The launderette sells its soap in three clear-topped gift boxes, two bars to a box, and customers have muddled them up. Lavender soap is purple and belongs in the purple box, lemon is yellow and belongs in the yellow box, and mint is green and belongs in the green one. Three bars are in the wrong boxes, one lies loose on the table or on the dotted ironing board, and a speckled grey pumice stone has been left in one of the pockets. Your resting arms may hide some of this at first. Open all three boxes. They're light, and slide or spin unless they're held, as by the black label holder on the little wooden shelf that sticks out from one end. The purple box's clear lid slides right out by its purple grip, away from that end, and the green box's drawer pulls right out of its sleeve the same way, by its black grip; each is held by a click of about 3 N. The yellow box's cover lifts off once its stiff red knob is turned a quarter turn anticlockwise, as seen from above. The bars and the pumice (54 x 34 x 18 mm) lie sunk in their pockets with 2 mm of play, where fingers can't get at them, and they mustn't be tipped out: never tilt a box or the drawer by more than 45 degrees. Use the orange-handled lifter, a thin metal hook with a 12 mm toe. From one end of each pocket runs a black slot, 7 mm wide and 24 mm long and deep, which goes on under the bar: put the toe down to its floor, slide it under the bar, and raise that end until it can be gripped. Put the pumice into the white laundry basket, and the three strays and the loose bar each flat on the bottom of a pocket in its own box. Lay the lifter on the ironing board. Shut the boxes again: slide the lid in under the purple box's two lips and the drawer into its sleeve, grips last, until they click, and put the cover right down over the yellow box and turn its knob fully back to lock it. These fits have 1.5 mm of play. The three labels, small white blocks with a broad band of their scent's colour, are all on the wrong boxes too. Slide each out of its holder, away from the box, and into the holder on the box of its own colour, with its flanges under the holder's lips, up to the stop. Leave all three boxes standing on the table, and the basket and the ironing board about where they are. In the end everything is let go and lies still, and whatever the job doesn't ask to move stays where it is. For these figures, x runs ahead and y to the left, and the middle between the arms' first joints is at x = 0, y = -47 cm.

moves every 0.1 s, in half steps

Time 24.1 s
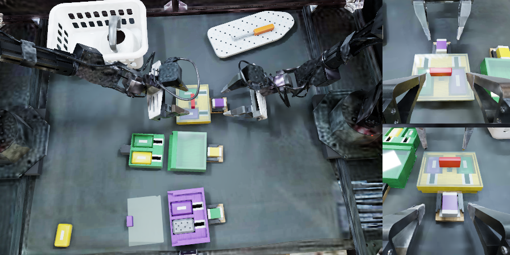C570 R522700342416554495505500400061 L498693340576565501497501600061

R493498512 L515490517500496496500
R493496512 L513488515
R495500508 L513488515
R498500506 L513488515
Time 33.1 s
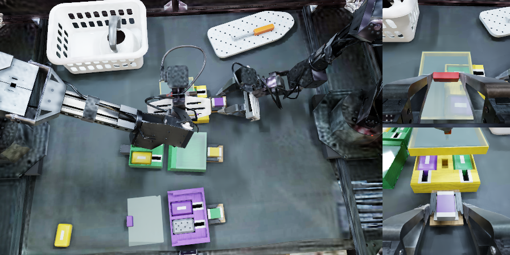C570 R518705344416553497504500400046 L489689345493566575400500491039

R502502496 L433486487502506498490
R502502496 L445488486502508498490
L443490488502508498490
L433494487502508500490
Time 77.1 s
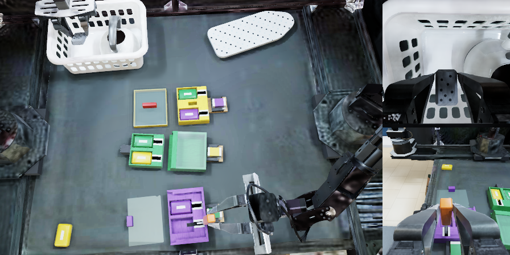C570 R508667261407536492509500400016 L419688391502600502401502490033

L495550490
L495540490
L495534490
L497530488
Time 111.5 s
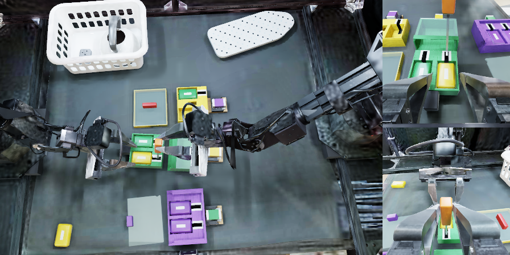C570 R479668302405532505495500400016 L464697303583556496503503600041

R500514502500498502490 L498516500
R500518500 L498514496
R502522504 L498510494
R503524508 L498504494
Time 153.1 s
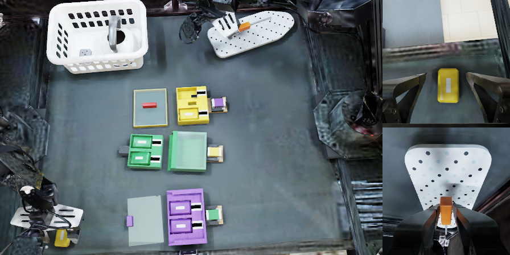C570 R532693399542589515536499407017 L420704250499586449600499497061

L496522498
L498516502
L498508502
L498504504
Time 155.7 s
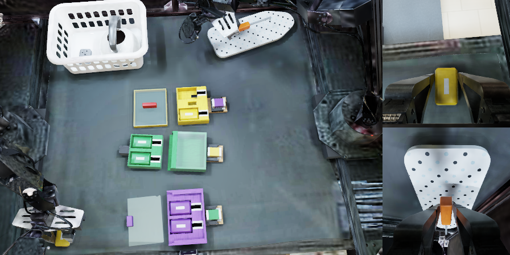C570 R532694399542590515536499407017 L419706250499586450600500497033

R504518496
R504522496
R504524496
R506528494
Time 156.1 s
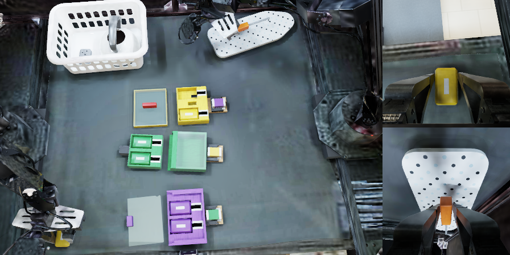C570 R531695399541590516536500407017 L419706250499586450600500497033

R508530495
R508528495
R506528494
R508530495
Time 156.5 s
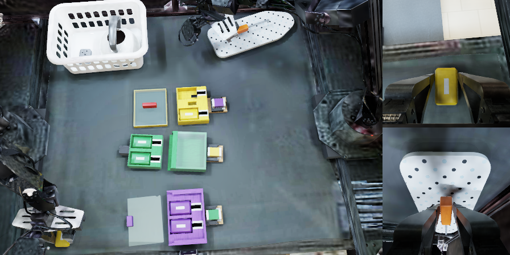C570 R531697399541590516536500407017 L420706250499586450600500497033

R508532495
R508532495
R508526495
R508520495
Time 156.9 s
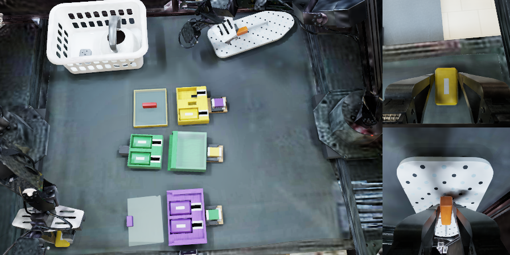C570 R531699399541590516537500407017 L420706250499586450600500497033

R508516495
R508516495
R508516495
R506512494
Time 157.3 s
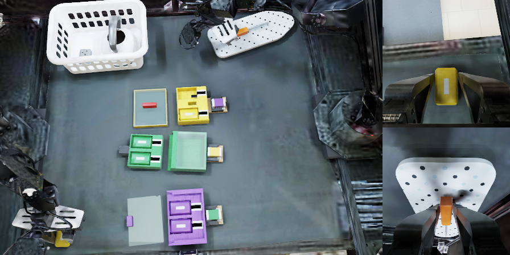C570 R532700399542590516536499407017 L420706250499586450600500497033

R504508496
R500500500500500500490
hold
R500498500
R500496498
R500494498
R498496498
R498496500500500500518 L500486502
R498496500500500500518 L500470502
R498468498500500500515 L500458500
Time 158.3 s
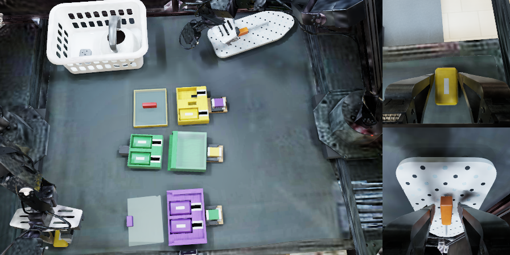C570 R532700399542589516536499407031 L419704250499586450600501498033

R498438500 L500456500
R491414491500500504509 L513462517505498492490
R481396487502500506509 L528468534509492489490
R478420472500500522505 L544480553513480483490
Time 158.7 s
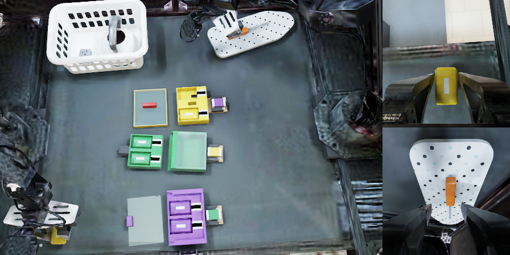C570 R533689397543589513534498406041 L422696252504588452600497502033

R477450460497498538500 L556490566515470481490
R480476444495500546500 L559496574516464479490
R482488437491502547500 L557502578516462479490
R483492431491504547500 L557502580511462481490
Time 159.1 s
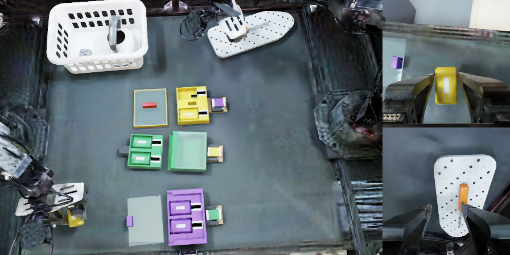C570 R530686389523597510534502406042 L431694262522589460597486521033

R483492429491506547500 L557502580509460481490
R483494429493508548500 L556504582505458482490
R483494429493512548500 L554504582503460484490
R483496425493514546500 L554504584499460486490
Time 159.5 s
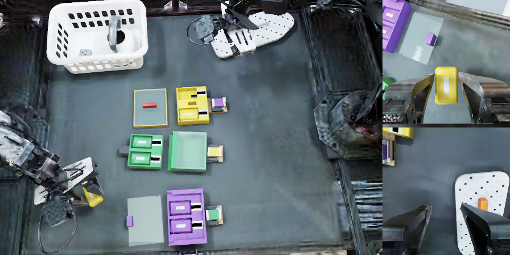C570 R529687375493600504527505404042 L443693276542586471585475547033

R481498423493514546500 L554502582497458486490
R480500418493514544500 L556502582495456488490
R480500416493516544500 L556504582495458488490
R480500412493518544500 L556506586495458488490
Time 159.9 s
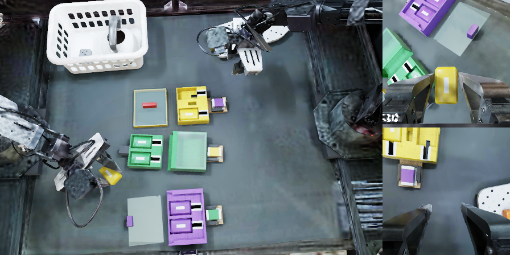C570 R527687363471596501518507402042 L452691287554581479569471566033

R482500409493518544500 L558506588493458487490
R481502398493516544500 L562506591493458487490
R482502392495516544500 L566504593493456487490
R482504382495514544500 L573498595491456483490
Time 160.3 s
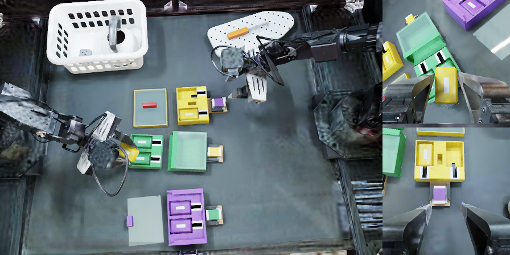C570 R524688344445583502505506400042 L464692304566575492545470584033

R483504376495512542500 L577494596491458481490
R483504372493508540500 L579494600489458479490
R483506372491504539500 L583492604490460477490
R483512374493504536500 L583494606488464475490
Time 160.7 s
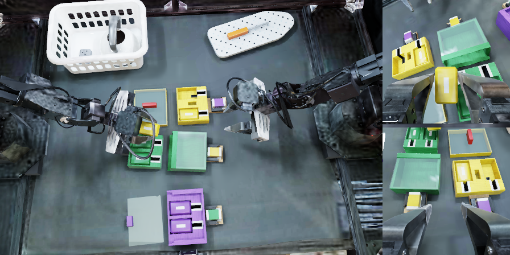C570 R521688324428569502498501400042 L476690318574568503521474594033

R483518376498504534500 L585494608486468473490
R484536413500504522500 L583492606480474473490
R485552451501504510500 L583492604478478472490
R489540487 L579494598474486472490
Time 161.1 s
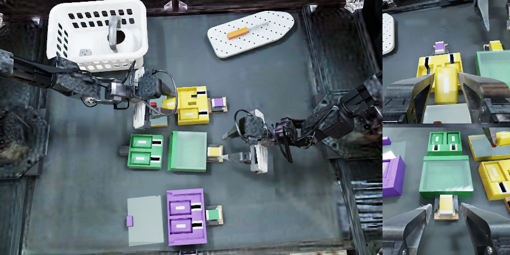C570 R519695307419559503496498400042 L493689338583555510496489599033

R490516493 L576496594472490474490
R492502493 L555514572479498482490
R493500491 L537532549489502489490
R492500493 L519526521496504496490
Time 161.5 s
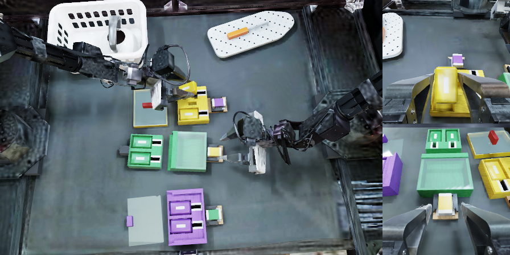C570 R518696307419559503495499400042 L502692350588548506492502600033

R494500494 L509510509
R496500494 L504498504
R496498496 L502498506
R498498498 L502498506
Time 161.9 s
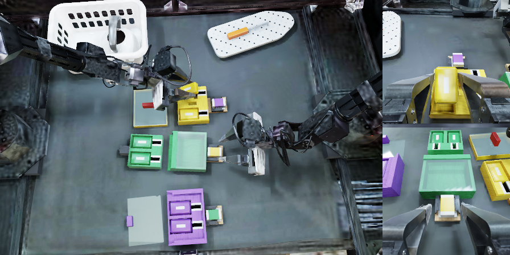C570 R518696306419558503496499400042 L502693350588548505493503600033

L502496506
L500498504
L500498504
hold
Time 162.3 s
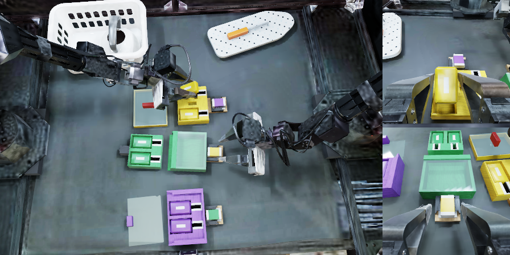C570 R518696306419558503496499400042 L502693350588547505493502600033

hold
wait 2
L498506500
L496512500500500502490
L498516498
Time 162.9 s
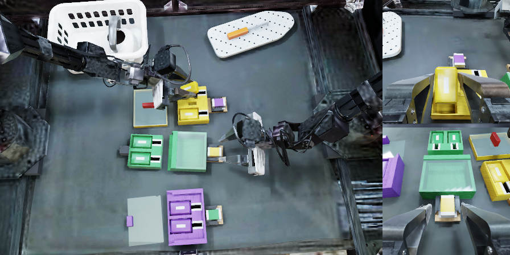C570 R518696306419558503496499400042 L502694350588547505493503600033

L496518500
L498518498
L500518500500498500490
L500516500499498510490
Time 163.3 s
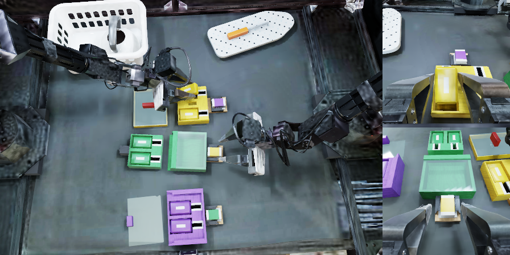C570 R518696306419558503496499400042 L502697351587548505492503600033

L502512498499500520490
L502510496498502526490
L502500494502504526490
L502492494504504524490
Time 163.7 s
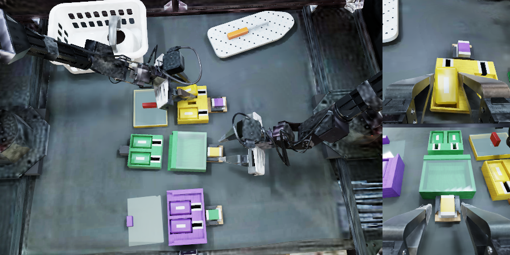C570 R518696306419558503496499400042 L502700352579561505490505599033

L500494494504504526490
L500494494504504522490
L500492494509508521490
L500494494509508513490
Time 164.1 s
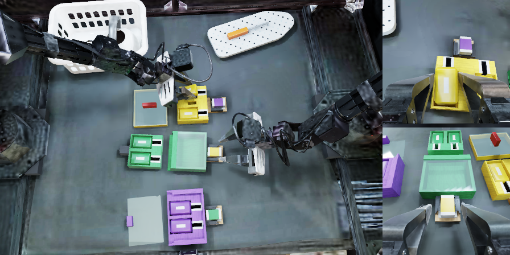C570 R518696306419558503496499400042 L502700352570571504488506599033

L500494494510510507490
L500492494508506503490
L502492494506504500490
L502492494
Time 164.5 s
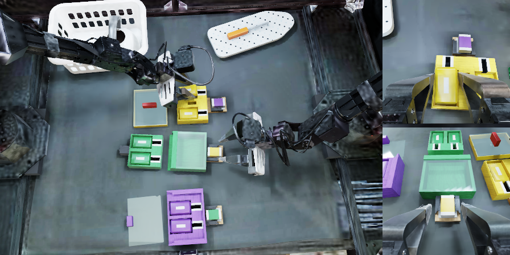C570 R518696306419558503496499400042 L502700352569573503491504600033

L503492492
L502492494
L502492494
L500494496
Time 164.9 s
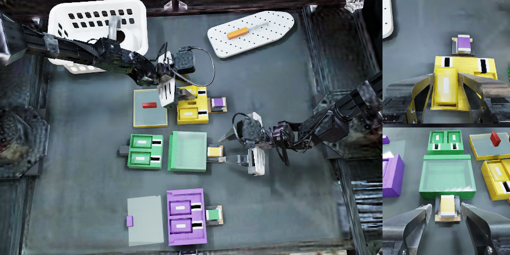C570 R518696306419558503496499400042 L502700351569572504492502600033

L500494498
hold
hold
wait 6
R496510502
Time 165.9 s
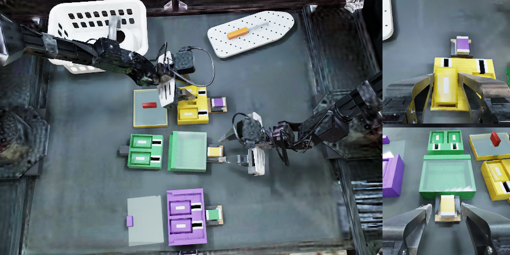C570 R518696306419558503496499400042 L502699351569572504492502600033

R490518503
R490524505
R489524509
R489524511
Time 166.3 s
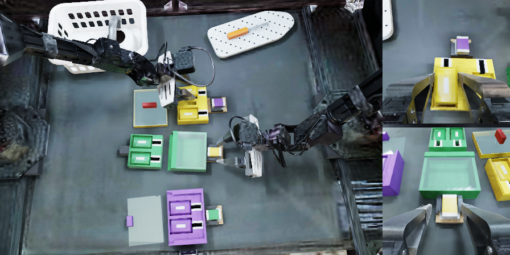C570 R516699306419558502497499400042 L502699351569572504492502600033

R489522509
R493516510
R497508510
R499504510
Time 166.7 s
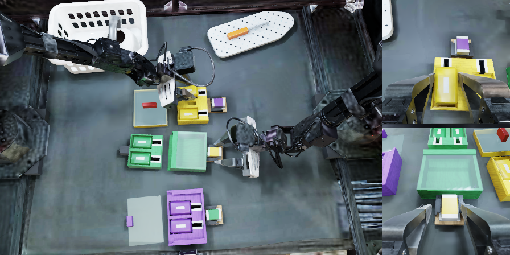C570 R515701306419558502498499400042 L502699351569572504492502600033

R499504508
R499504510
R499502508
R499502508
R500502504
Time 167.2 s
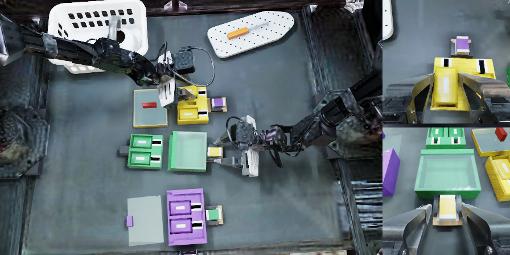C570 R515701306419558502496499400042 L502699351569572504492502600033

hold
hold
hold
R500500500500500500460
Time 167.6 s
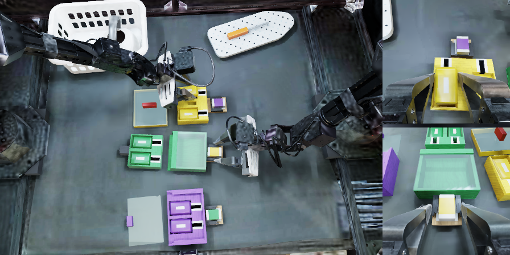C570 R515702307419558503496499400034 L502699351569572504492502600033

R500500500500500500460
R500500500500500500473
R500500500500500500478
R500500500500500500478
R500500500500500500478
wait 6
R512500499 L498502500
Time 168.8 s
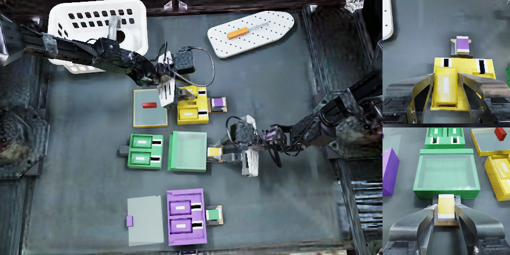C570 R515702307419558503496499400023 L502699351569572504492502600033

R524500500 L494502502
R536500499 L490504499
R542498495 L490502497
R544496495 L492500499
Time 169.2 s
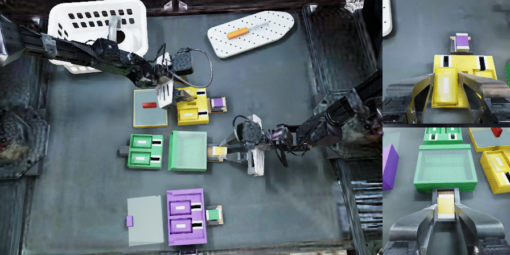C570 R519702307419558504495499400023 L501700350569572504492502600033

R542492495 L492496501
R540474495 L492496503
R538458495 L492496503
R527460520502498500490 L492498503500500500514
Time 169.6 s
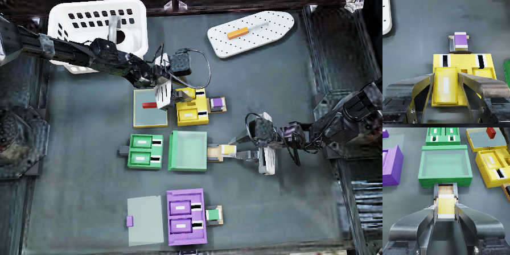C570 R525696307418557503496499400023 L500700350569572504492502600034

R515470545502496502490 L494498506500500500509
R498500582500500500490 L494498506500500498507
R489522605500502496490 L496496506
R492540582502500494490 L496482506501498490500
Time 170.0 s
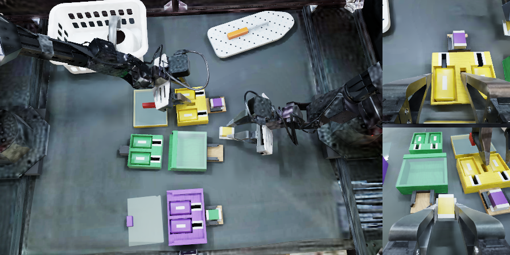C570 R523695322417556505493498400023 L499700349569572503494502600042

R500550550502496494490 L498470506501498480500
R503544510502492496490 L496452502500496476500
R506536500502494498490 L492442501496492478500
R506522498 L460454475491492483500
